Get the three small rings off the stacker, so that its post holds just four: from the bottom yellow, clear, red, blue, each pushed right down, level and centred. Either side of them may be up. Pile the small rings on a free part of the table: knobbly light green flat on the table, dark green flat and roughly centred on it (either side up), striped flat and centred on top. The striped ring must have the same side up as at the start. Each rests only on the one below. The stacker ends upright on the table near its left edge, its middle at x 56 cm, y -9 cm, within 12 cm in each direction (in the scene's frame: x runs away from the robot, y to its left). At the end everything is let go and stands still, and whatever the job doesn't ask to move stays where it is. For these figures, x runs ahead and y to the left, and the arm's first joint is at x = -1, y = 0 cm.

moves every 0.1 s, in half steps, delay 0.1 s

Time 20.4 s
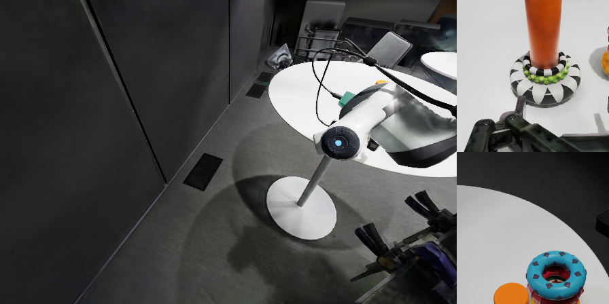C547 R611604372563546563569504428088e613466299

R492496515489502499500
R492496515489502499500
R494496513489502499500
R496494512489504499500
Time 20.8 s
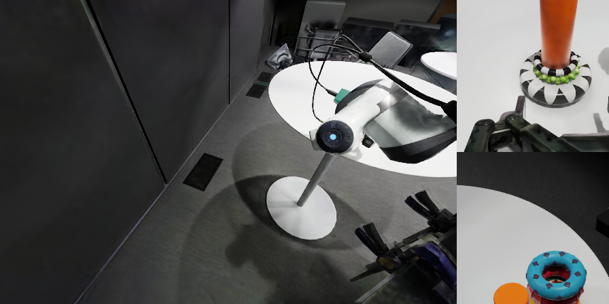C547 R609604375562547563570504428088e613467300

R496494512489504499500
R496494508489504499500
R501496502491502499500
R504496499491502497500
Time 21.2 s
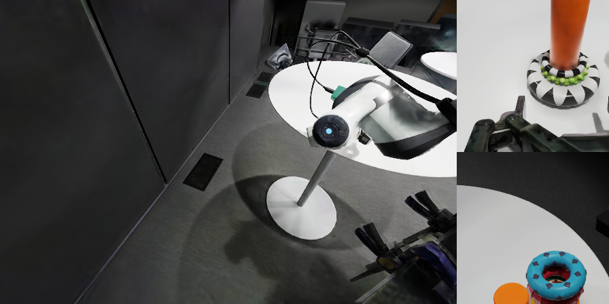C547 R608603378562548562569504428088e613468300

R505496496491502497500
R505496496491502497500
R505494496491502499500
R503494497493502498500
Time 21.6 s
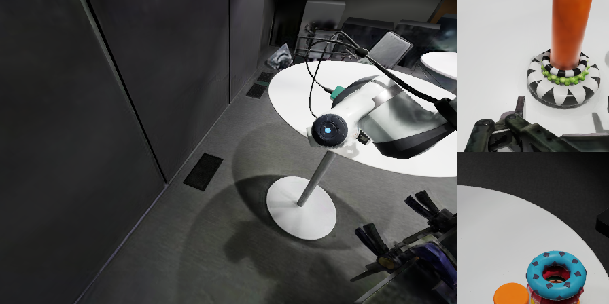C547 R608604378562549561569502428088e613468300

R501494497
R501494496
R499494496
R501494497
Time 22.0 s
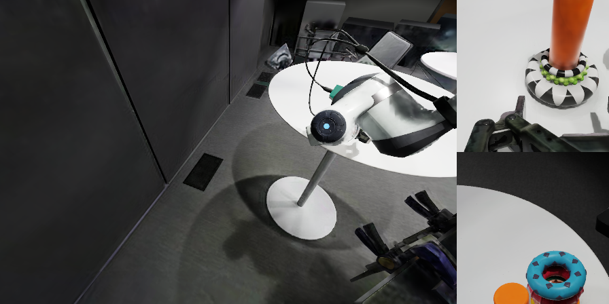C547 R608604378563550559568500427088e614468301

R501492497
R501494497
R503494497
R503496497
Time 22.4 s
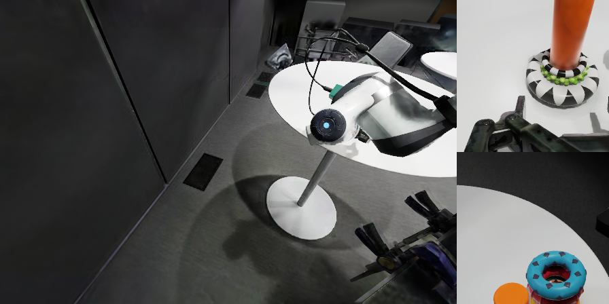C547 R608603378563550559568500427088e614468301

R503498497
R503498497
R503498497
hold
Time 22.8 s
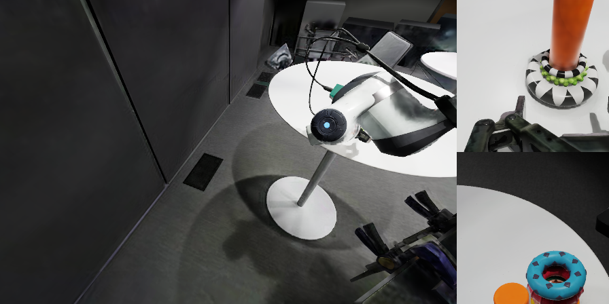C547 R608603378563550559568500427088e614467300

hold
hold
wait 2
R520504516
R538508532
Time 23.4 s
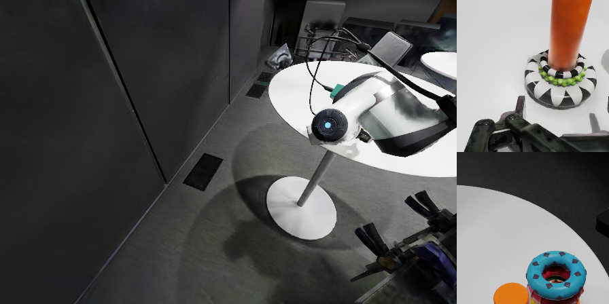C547 R608603377563550559569499427088e614467300

R537508530
R538510538
R533512542
R529512543501494502500
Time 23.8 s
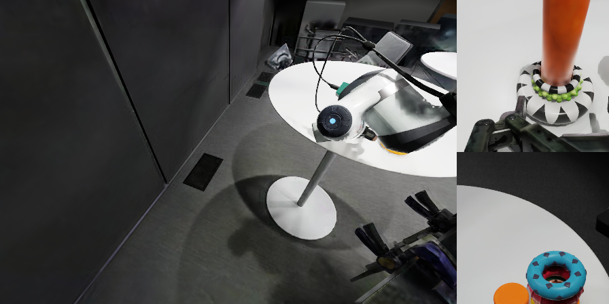C547 R615603380565550557566499425088e616467301

R526514540501494502500
R519514538501492502500
R514514535500492500500
R509514533500492500500
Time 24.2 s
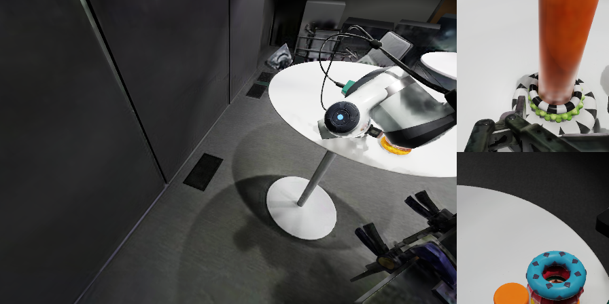C547 R620603383565550557566500425088e618467303

R506514532500494500500
R506514532501494502500
R505516534503492501500
R504516530502492499500
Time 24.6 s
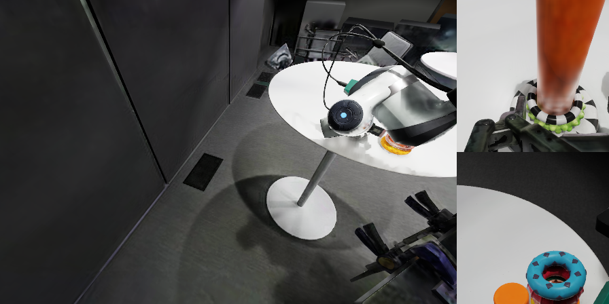C547 R622603385565550557566499425088e619467303

R501516527502494499500
R495516523501494502500
R492516522501494502500
R492516522501494502500
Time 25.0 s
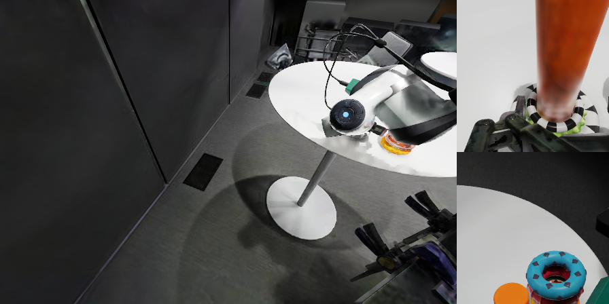C547 R624603386565550557566499425088e620467303

R492516522500494500500
R494516519
R496514514
R497510509
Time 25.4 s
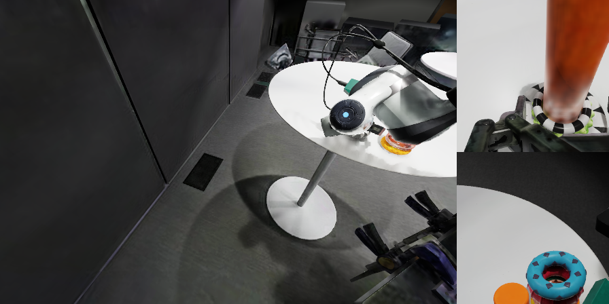C547 R623604388564550558568500426088e619468304

R497506505
hold
hold
R499496498
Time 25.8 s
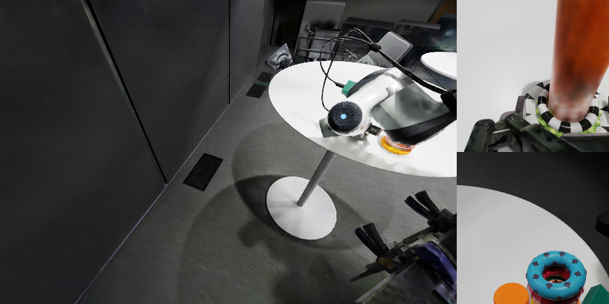C547 R623606389563550559568500427088e619470305

R501496497
R501496497
R501496497
R501496497
R501496497
R501496497
R501496497
R501496497
R501496497
R501496497
R501496497
R501496497
R501496496
R501498496
R501498496
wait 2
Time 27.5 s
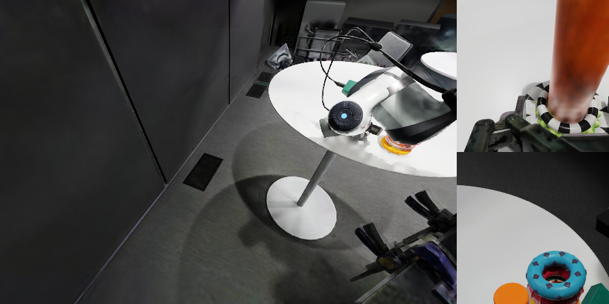C547 R623605389563550559568499427088e619469305

hold
hold
R498500501501500502460
R498500501501500502460
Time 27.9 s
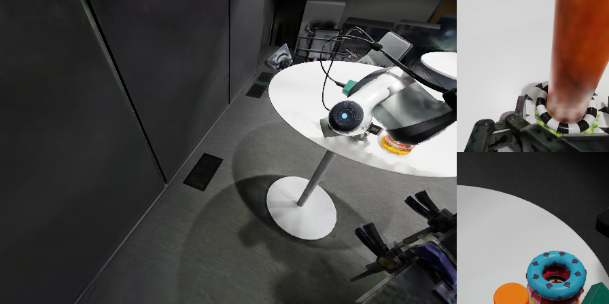C547 R623605389563550559568499427087e619469305

R500500500502500499460
R500500500502500499460
R503490495502500499460
R505478490502500499460
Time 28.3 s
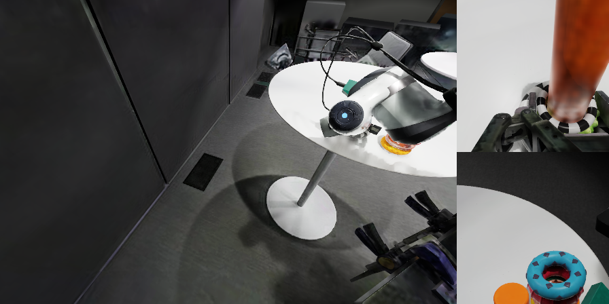C547 R623605389563550559568499427066e619469304

R506452487502500499460
R505426490
R504398492
R502380493
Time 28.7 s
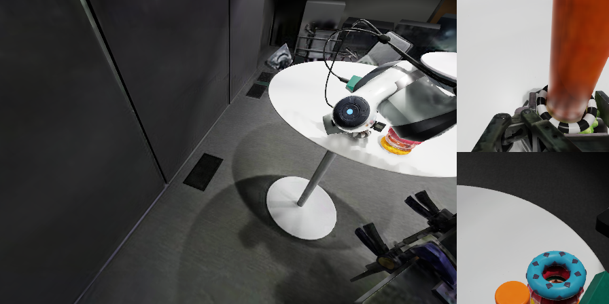C547 R623599388563550560569500428066e621465302

R503370491
R502368487
R502370487
R501372485
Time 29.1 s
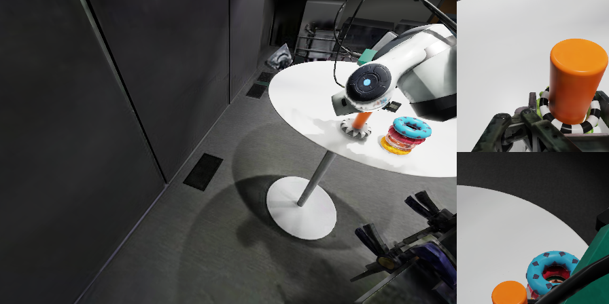C547 R623581389563548561569501428066e625454293

R502374487
R503376489
R504404518
R505430545
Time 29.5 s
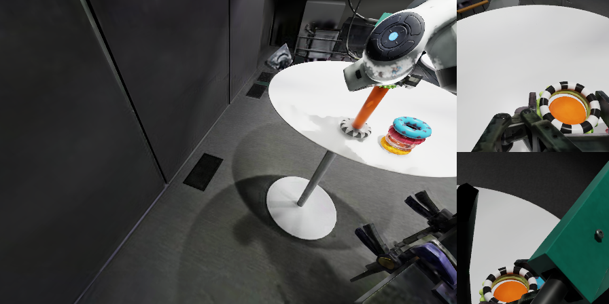C547 R623564389563548561569501428066e629445283

R506462555494502502490
R505488577494504502490
R503502592494504502490
R500512608494504502490
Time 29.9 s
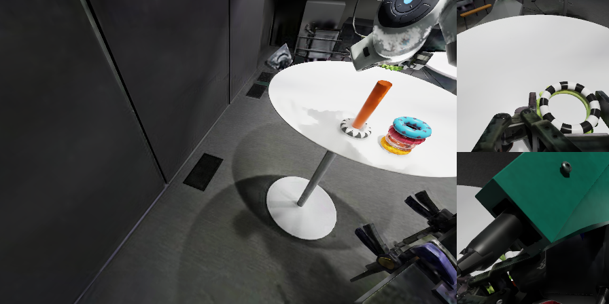C547 R623553395562548562570501428066e632443279

R497522592494504502490
R496530596494504502490
R496536601496504501490
R496536609496504501490
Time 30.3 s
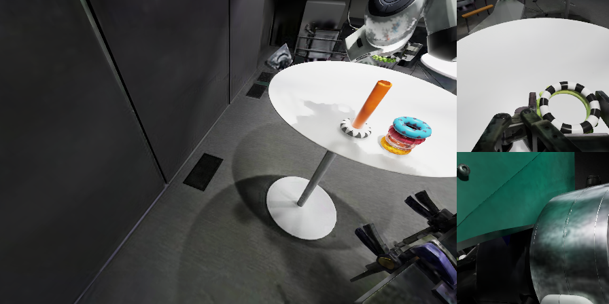C547 R624552406562549561570501429066e631446285

R496534594496504501490
R496550590496504501490
R496566588496504501490
R497578592494504502490
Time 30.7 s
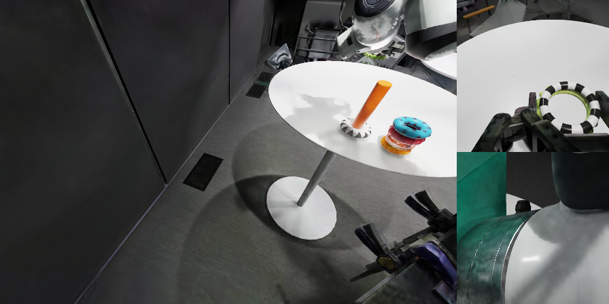C547 R625554418562548561570501428066e629452293

R496570577496504501490
R497582566
R496594556
R496606550
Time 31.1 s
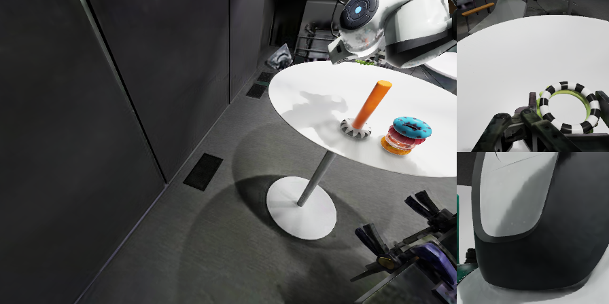C547 R625563427563549560569500428066e627461302

R498590543
R498592537
R496596531
R494604527
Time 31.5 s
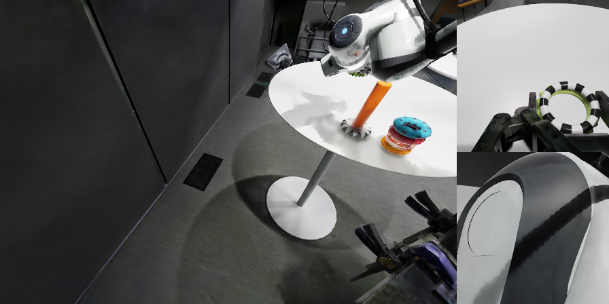C547 R625575430563550559569498428066e625469307

R496588525
R496592525505502503490
R494594525507502502490
R493600523507500502490
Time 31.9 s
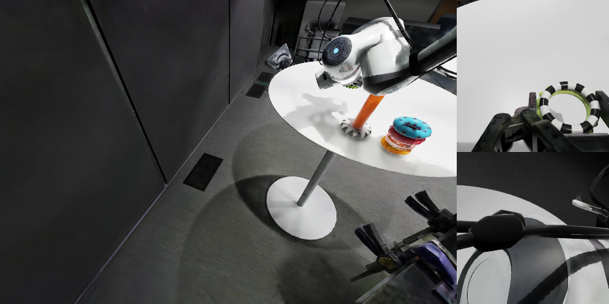C547 R625587430563552558569497427066e624477311

R493584523506500500490
R492580522506500500490
R493570523508502499490
R493564523509502501490
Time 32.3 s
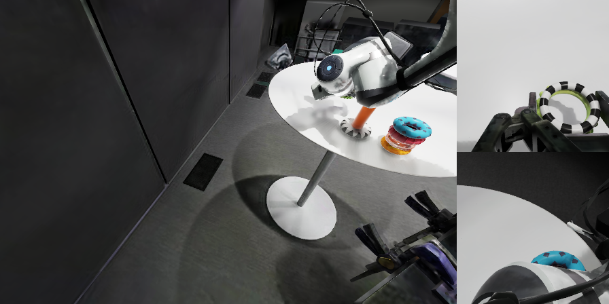C547 R625598430563552558569497427066e623484314

R494560521509502501490
R494552521506500500490
R494544519506500500490
R496540518506500500490
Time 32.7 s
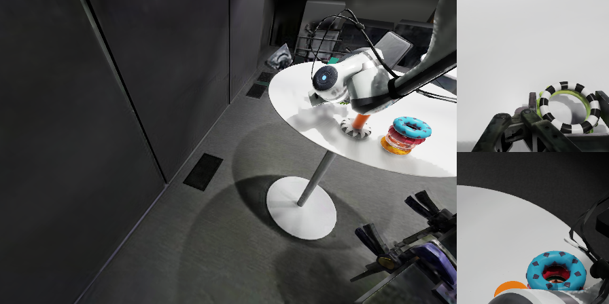C547 R625605430563552558569497427066e622489316

R496536518507500502490
R495536516507500502490
R495536516507500502490
R496536514506500500490
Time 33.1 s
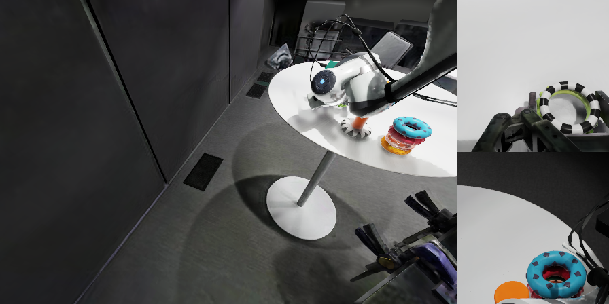C547 R625608431563552558569498427066e621491317

R496530514506502500490
R496526514506502500490
R496520514508502499490
R496518514508502499490
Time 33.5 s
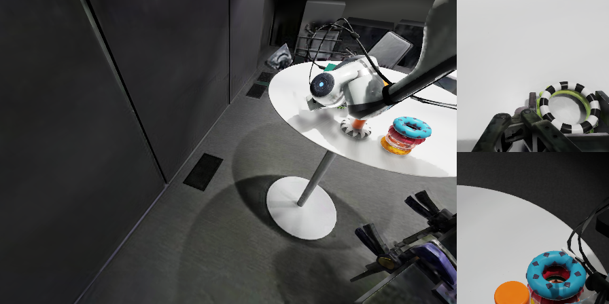C547 R625610431563552558569497428066e621493317

R498516513506502500490
R497516511506502500490
R499514511
R500510506
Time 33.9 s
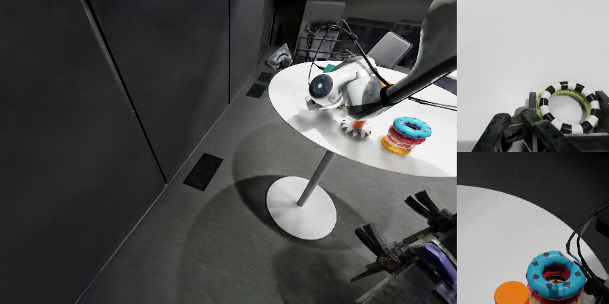C547 R624611432563551558569499427066e621495317

R501506504
R501506497
R503506495
R502506493
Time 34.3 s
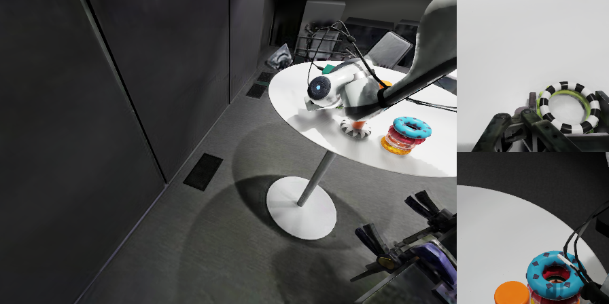C547 R624611433563550559569500427066e620497318

R502506493
R502506493
R502506493498500501514
R502504493498500501514
R502504493498500501514
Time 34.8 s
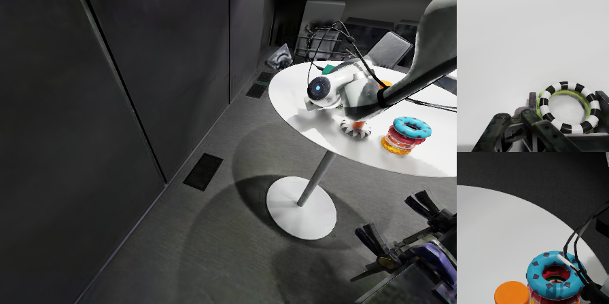C547 R624611433563550559569500427069e620497318

R501502496500500500508
R500480494
R501464489
R501438485492500509500
R501414478486500515500
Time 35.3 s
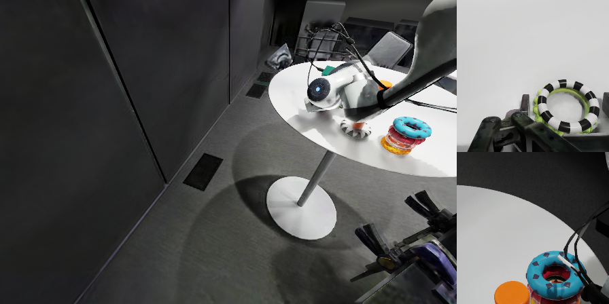C547 R624612433563550559568500427080e621496318

R499422479473500528500
R501440478463500535500
R504462480456498540500
R504476482455496542500
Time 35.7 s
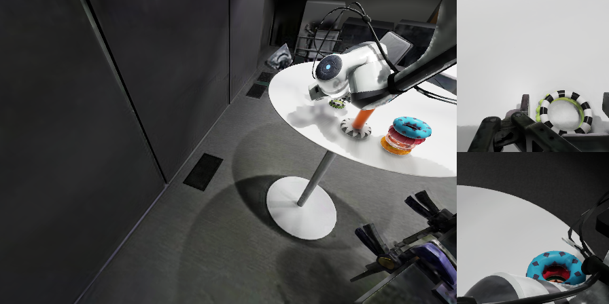C547 R623605433559559555568502426080e624489317

R501484483455496542500
R495484485458494544500
R488482489460494543500
R484480497461492542500
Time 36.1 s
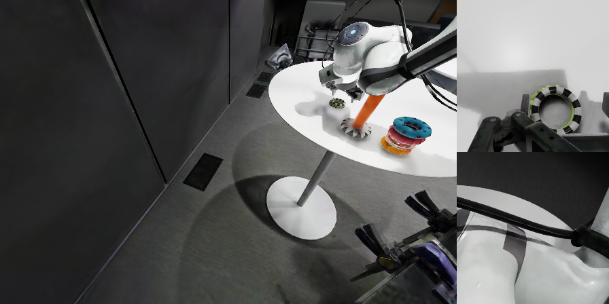C547 R625605431546579540566500425080e636485318

R484478501462492544500
R485480505462492544500
R487484506461494542500
R486488509461494542500
